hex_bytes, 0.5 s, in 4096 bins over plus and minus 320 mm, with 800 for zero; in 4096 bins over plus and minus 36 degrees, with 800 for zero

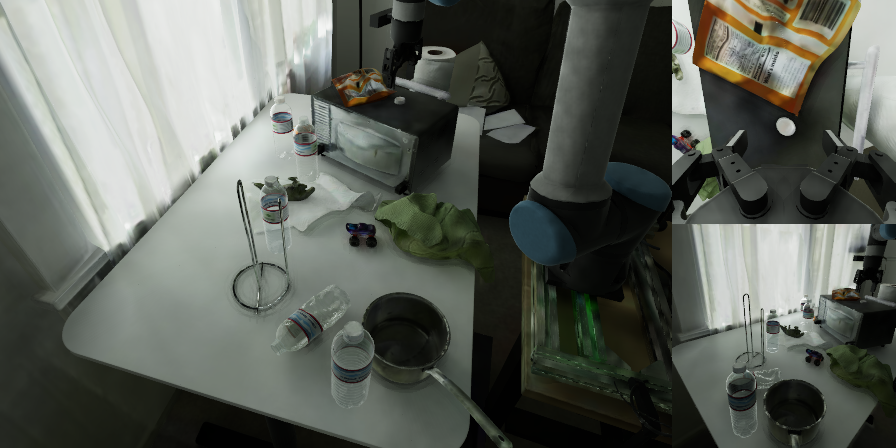R 169 421 1023, 0 100 0, 65 0 76, 85. Camera 682, 0 67 74, 100 0 0

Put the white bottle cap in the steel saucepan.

7F08058617EB7FC803686
